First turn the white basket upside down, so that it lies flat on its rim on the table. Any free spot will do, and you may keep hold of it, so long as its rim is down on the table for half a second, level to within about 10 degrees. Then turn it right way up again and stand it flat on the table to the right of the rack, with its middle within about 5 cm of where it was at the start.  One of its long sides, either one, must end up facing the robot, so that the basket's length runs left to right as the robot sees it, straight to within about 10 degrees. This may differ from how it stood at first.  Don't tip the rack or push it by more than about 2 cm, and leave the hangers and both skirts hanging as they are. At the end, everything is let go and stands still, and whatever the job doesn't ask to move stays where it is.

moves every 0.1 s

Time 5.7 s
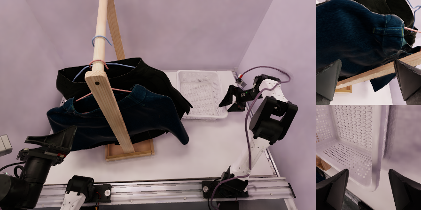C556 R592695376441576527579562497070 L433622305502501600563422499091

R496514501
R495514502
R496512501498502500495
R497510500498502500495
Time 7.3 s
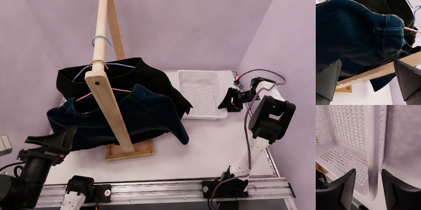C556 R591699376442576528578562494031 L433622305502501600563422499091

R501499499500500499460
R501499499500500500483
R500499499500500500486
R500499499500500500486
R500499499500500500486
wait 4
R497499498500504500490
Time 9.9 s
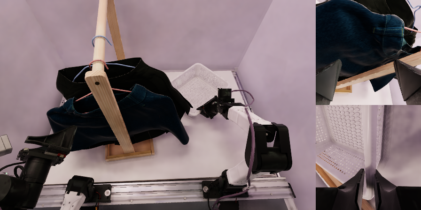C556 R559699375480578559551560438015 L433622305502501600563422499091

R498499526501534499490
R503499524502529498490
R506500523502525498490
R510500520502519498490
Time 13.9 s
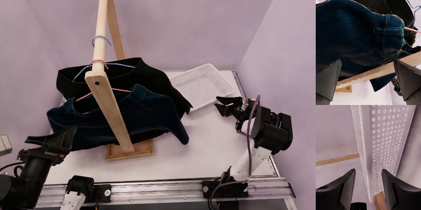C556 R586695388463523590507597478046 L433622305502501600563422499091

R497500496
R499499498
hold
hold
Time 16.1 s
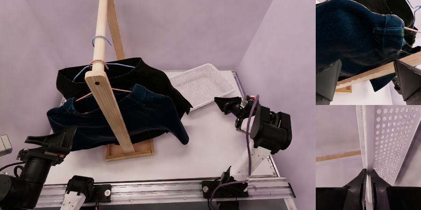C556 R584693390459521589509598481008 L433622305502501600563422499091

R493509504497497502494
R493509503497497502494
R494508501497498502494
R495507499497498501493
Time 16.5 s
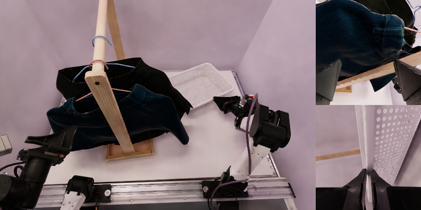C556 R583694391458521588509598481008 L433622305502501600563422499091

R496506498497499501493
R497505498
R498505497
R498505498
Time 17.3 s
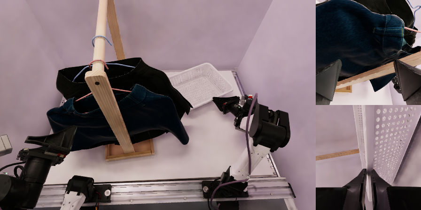C556 R582695391457522588510598480008 L433622305502501600563422499091

R500502498
R500502499
hold
hold
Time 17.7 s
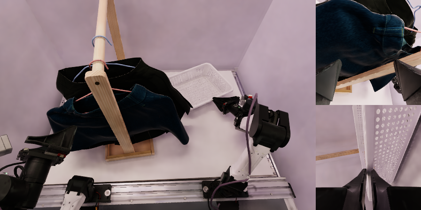C556 R582695391457523587510597480008 L433622305502501600563422499091

R500493499503500503493
R500485499506500504493
R501472500513500506493
R502458501519501508493
R503448503524504503493
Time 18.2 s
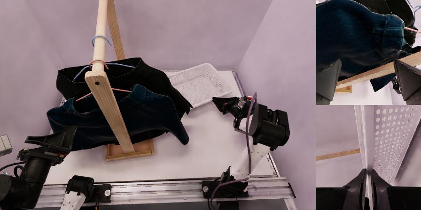C556 R582694391456518588503598481008 L433622305502501600563422499091

R506439505528507496493
R509435507529512489493
R512432509528517485494
R516429510527522483494
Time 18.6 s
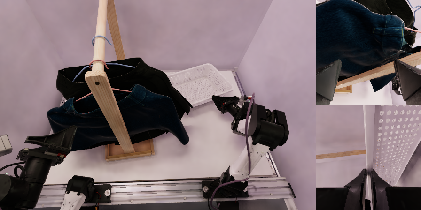C556 R580689391460511591504599489007 L433622305502501600563422499091

R519426511527525481494
R522426512527527479495
R522427511527527479495
R521424509527525477495
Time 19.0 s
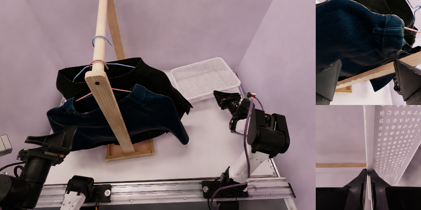C556 R581682394478509597516599495007 L433622305502501600563422499091

R520430506525520481495
R520424504526519479495
R518429502525515483495
R516426501525512482495
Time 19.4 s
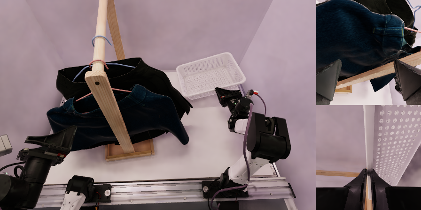C556 R583678395489507599528596496007 L433622305502501600563422499091

R513429500524509486495
R512423500525508484495
R511424500526507486495
R510425501526506488495
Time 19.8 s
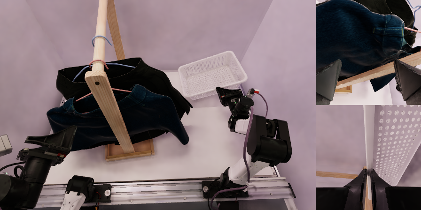C556 R584677395491508599535594496007 L433622305502501600563422499091

R510426501526505490495
R510428502526505491495
R510427502526505491495
R510426502526505491495
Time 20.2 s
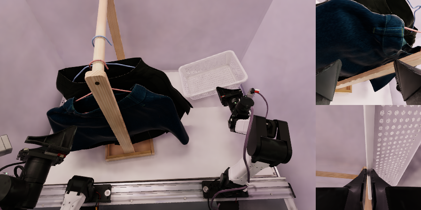C556 R584676395492507599536593496007 L433622305502501600563422499091

R509428502526505492495
R508435501524504487495
R506451500520504482495
R503469499515504471495
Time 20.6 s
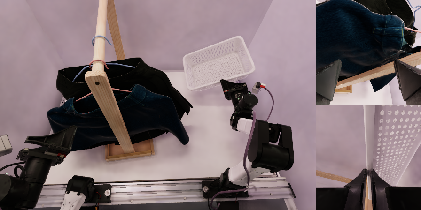C556 R586663396495494600544590508007 L433622305502501600563422499091

R502482499511506462495
R501485499509508447495
R500485499509509436495
R500486499509510428495
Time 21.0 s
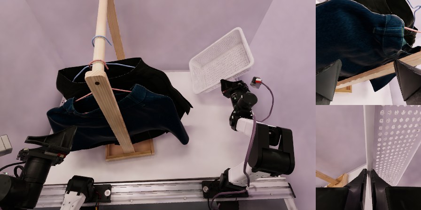C556 R586661395495491599580559509007 L433622305502501600563422499091

R503488500508511424495
R505491501508512422495
R506493500507513421495
R506492500507513420495
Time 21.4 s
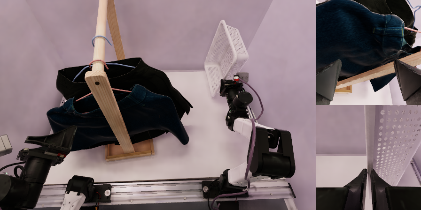C556 R585661396494490599600492505007 L433622305502501600563422499091

R506492499508514420495
R506492498507513425495
R506493497507512430495
R506506496505509444494
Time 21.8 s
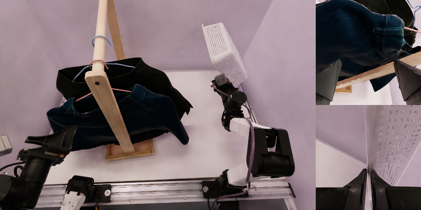C556 R586658397495489599573431496007 L433622305502501600563422499091

R505519496503507457495
R503534497500505465494
R501543497498504469495
R499544497498503471495
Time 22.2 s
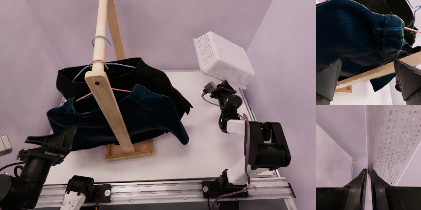C556 R587668397496495600545411497007 L433622305502501600563422499091

R498540496500502471495
R498538495501502471495
R498537494501501471495
R499539493499500473495
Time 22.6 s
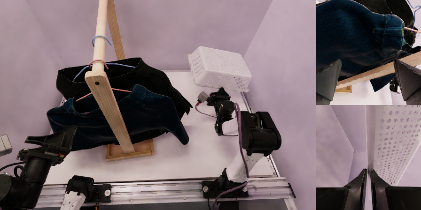C556 R587682397496503600521402504007 L433622305502501600563422499091

R499540493497499475494
R499527493499499481495
R498528492498499487494
R498529492497499492495
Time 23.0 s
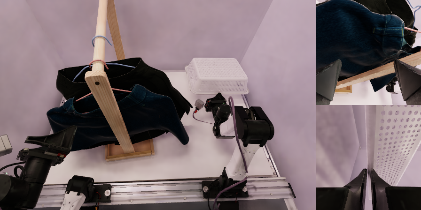C556 R588693397496512599504401512007 L433622305502501600563422499091

R498532492496499495495
R498527492496499497495
R498524493496499498495
R498520493497499498495
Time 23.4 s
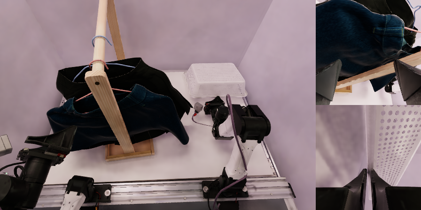C556 R588700397496518598501402518007 L433622305502501600563422499091

R498523494496499499495
R498525494495499499495
R498524494496499499495
R498522495496500500495
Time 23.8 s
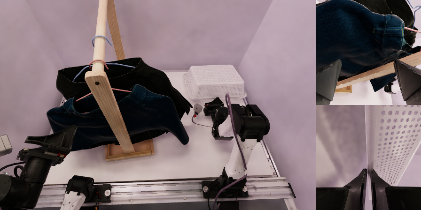C556 R588702396496520598499402520007 L433622305502501600563422499091

R498525495495500500495
R498527494494500501494
R498530493493500501495
R498530493493500501495
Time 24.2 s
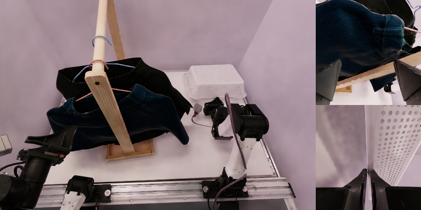C556 R588703397496520598499402520007 L433622305502501600563422499091

R498530492493499500494
R498529492493499500495
R498529491492499500495
R498529491492499501495
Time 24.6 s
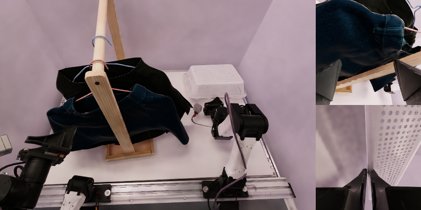C556 R588703397496520598499402520007 L433622305502501600563422499091

R498529491492500501495
R498528491492499501495
R498526491492499501494
R498521492493499501494
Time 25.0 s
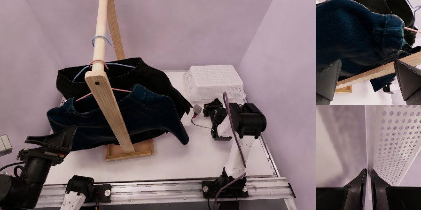C556 R587706397496521598499402521007 L433622305502501600563422499091

R498516492494500501494
R498513493495500501494
R499511494495500501494
R499509496496500501494
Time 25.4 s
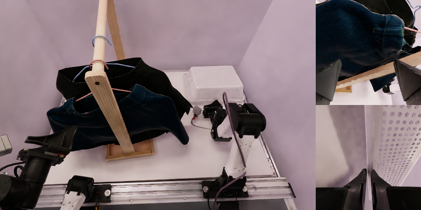C556 R587709395496524597499403524008 L433622305502501600563422499091

R499506498
R499503499
hold
hold
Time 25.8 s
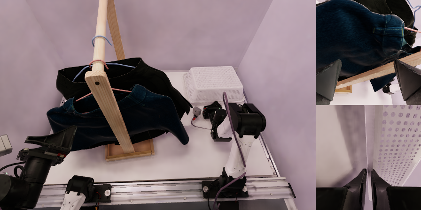C556 R587710395496526596499404526008 L433622305502501600563422499091

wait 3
R500498500
R500498500
R500498500
R500497501
R500497501
R500485501505500500493
R500474501509500500493
R500450501517500501493
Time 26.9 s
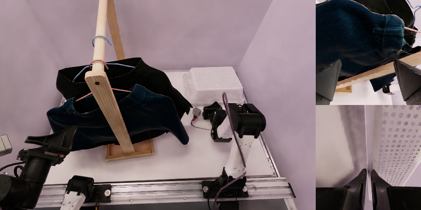C556 R587711394496527596499404527008 L433622305502501600563422499091

R501426503524500501493
R501427506524500501493
R502413510528501506493
R502423511526501505494
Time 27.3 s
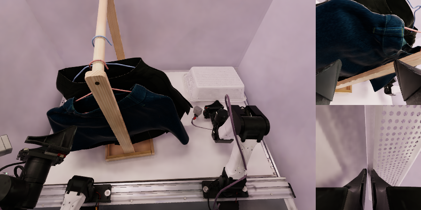C556 R587703393496521598503402522007 L433622305502501600563422499091

R502415510528501509494
R502425508525501507494
R502417507525501512494
R502421507524501508495
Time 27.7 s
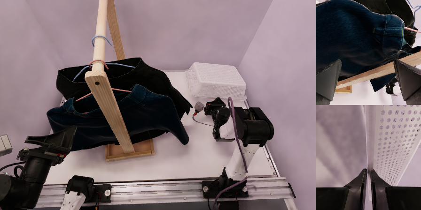C556 R587697393496516599515403517007 L433622305502501600563422499091

R502427507523501505495
R502419508525501508495
R502415507525500514495
R502416507524500512495
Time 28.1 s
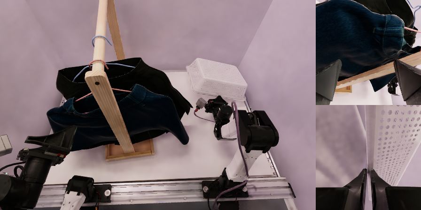C556 R587692393496514599527405515007 L433622305502501600563422499091

R503417509525500507495
R503427510524500501495
R504423510524500506495
R504425510524501505495
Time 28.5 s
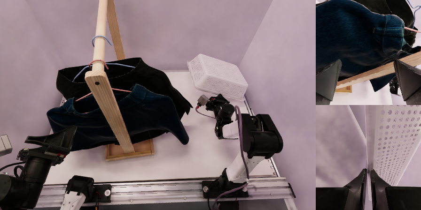C556 R586688392495513599536408514007 L433622305502501600563422499091

R504422511525501503495
R505421512526501499495
R505424511526501497495
R505426511525501496495
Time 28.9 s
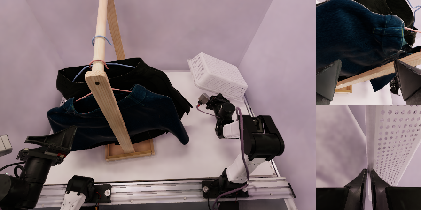C556 R586687393495512599540409513007 L433622305502501600563422499091

R505426510525501496495
R505416509526501504495
R504428505523500504495
R502435502519499512495
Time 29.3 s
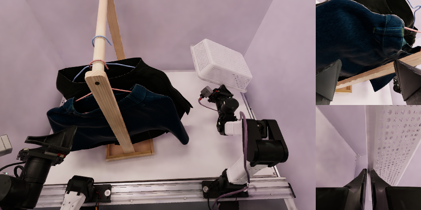C556 R586672395495498600542409500007 L433622305502501600563422499091

R502453500514499514495
R503463500510498517495
R504473500508498519495
R504481500506498521495
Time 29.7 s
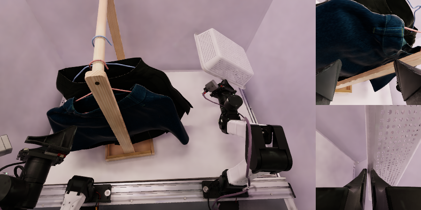C556 R586662396495490599556417494007 L433622305502501600563422499091

R503487500505496529495
R502490501504494537495
R502488501504492551495
R501485501505491562495
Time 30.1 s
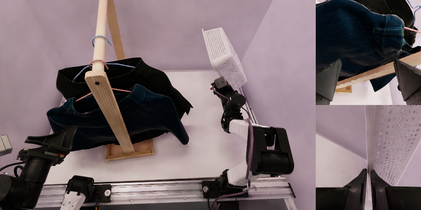C556 R587663395496491600582443498007 L433622305502501600563422499091

R500483501505490570495
R498484501505489574495
R497485501505488576495
R496486501505487577495
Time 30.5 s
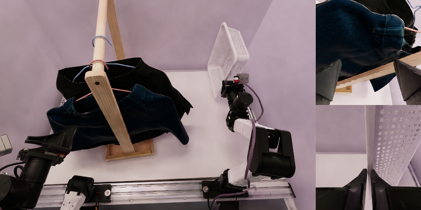C556 R588662395497491600600498502007 L433622305502501600563422499091

R495485501505487577495
R495486502505487577494
R495487503505487572494
R496489504505488567494
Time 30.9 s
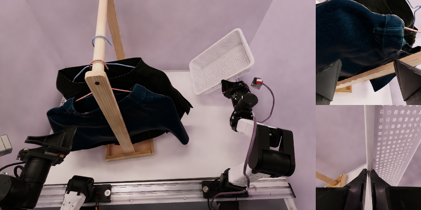C556 R587662395497492600576565507007 L433622305502501600563422499091

R496498501504491552494
R495506499504494539494
R489515491503496529494
R484525483501498524495
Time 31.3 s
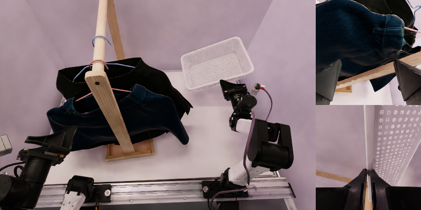C556 R585665395495493600537593508007 L433622305502501600563422499091

R483528480499498519495
R478527478498499516495
R475523476499499515495
R476520475500501513495
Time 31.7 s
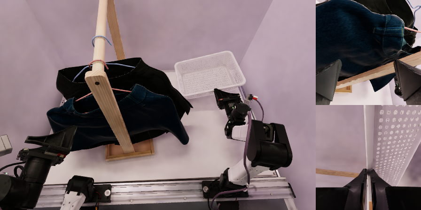C556 R578675388493501600522598500007 L433622305502501600563422499091

R476521473499501514495
R478519474498502515495
R483513477500503514495
R486515480498504513495
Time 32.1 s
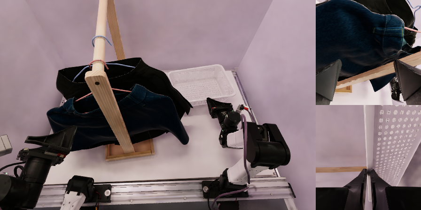C556 R570684381491510599510599491007 L433622305502501600563422499091

R490514484498504510495
R493514486497504509495
R497510490499504506495
R499512491498503504495
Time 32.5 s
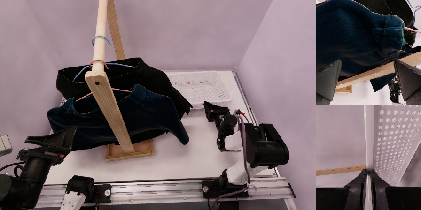C556 R567687378493514599503599486007 L433622305502501600563422499091

R499515492497503502495
R498518492495502502495
R498520491494502501495
R498523491493501501495
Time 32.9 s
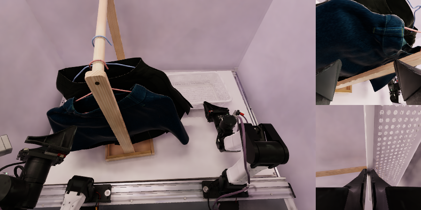C556 R567687378494514599501599486007 L433622305502501600563422499091

R499523491493501500495
R499526490492501500495
R499529490491501500495
R499532490489501500495
R499532490489501500495
R499531490490501500495
R499531490490501500495
R499531490490501500495
R499531490490501500494
R499531490490501500495
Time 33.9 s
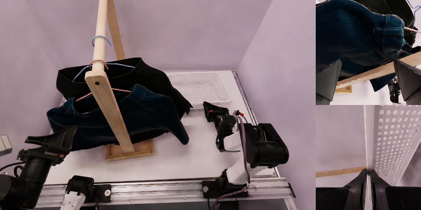C556 R567688378494514599501599486007 L433622305502501600563422499091

R499530490490501500495
R500528491490500500494
R500524493491500500494
R500517496493500500494
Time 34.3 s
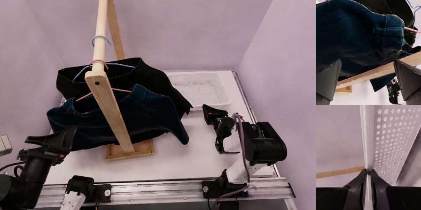C556 R566692376495519598501598481007 L433622305502501600563422499091

R500513497495500500494
R501509498496500500494
R500505499
hold
